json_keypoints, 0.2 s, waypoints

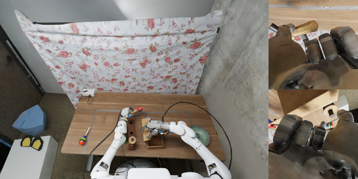R 385 -35 253, -27 39 -88, -86 -51 4, 39, tips -60 -138 235, -57 -185 235, -29 -144 135, -8 -146 131, 11 -151 124. L 665 64 135, 34 -46 -82, 88 47 9, 17, tips -64 153 221, -66 180 222, -32 151 125, -12 153 123, 9 160 116. Camera -103 62 1332, 67 0 -75, 0 -100 0
{"right": {"points": [417.2, -82.2, 358.9, 409.8, -20.2, 252.3, 359.5, -50.2, 254.5], "thumb": [-60.5, -138.1, 235.1], "index": [-56.5, -185.1, 235.4], "middle": [-29.0, -143.6, 134.6], "ring": [-7.7, -146.1, 130.6], "little": [11.2, -151.4, 124.0]}, "left": {"points": [624.4, 120.0, 233.2, 680.9, 73.2, 136.5, 648.5, 55.7, 133.1], "thumb": [-64.3, 153.1, 221.0], "index": [-66.0, 180.3, 222.5], "middle": [-31.8, 150.9, 125.5], "ring": [-11.9, 153.3, 122.9], "little": [8.8, 160.2, 115.9]}}

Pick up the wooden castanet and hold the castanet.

{"right": {"points": [438.7, -91.1, 364.5, 430.6, -24.4, 260.5, 377.1, -53.0, 264.1], "index": [-56.5, -184.9, 235.3], "middle": [-29.0, -143.7, 134.5], "ring": [-7.6, -146.0, 130.7]}, "left": {"points": [602.0, 125.8, 252.7, 658.7, 76.6, 158.6, 641.5, 67.0, 155.4], "thumb": [-64.7, 152.2, 221.3], "index": [-65.7, 179.7, 222.3]}}
